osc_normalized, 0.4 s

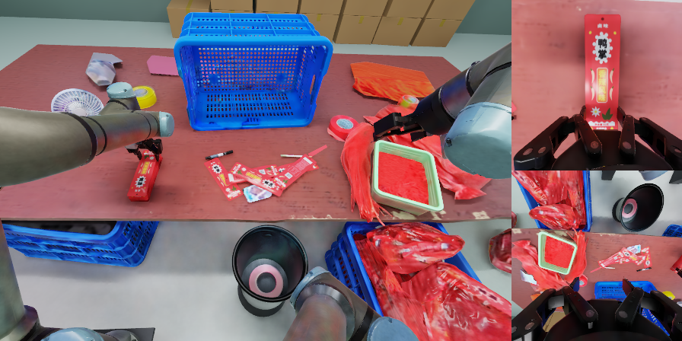R 382 -359 427, 49 2 -87, -4 100 0, 88. L 673 380 47, 1 2 -100, 1 100 2, 65. Camera -15 -14 769, 65 -5 -76, -3 -100 4

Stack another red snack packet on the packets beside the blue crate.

[0.000, 0.000, 0.000, 0.000, 0.000, 0.000, -1.00, -0.002, -0.002, -0.024, -0.002, 0.000, 0.002, -1.00]
